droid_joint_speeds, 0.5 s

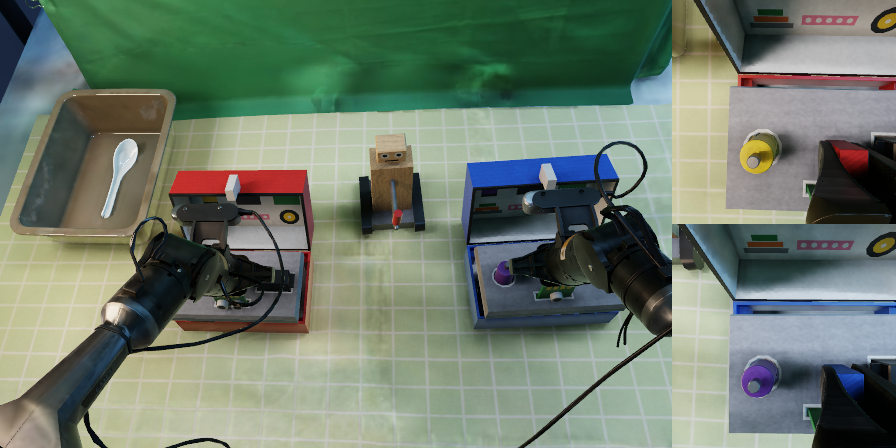R joints 18 90 -60 -7 44 17, 346 -215 111, 35 1 -94, 8 -100 2, 18. L joints -17 86 -55 9 45 -22, 324 234 110, 35 2 -94, 0 -100 -2, 18. Camera -2 5 851, 49 10 -87, 5 -100 -8

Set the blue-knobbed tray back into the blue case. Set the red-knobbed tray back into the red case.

[-0.02, 0.02, 0.04, 0.01, -0.07, -0.02, 1.00, 0.01, 0.03, 0.03, 0.00, -0.05, 0.00, 1.00]
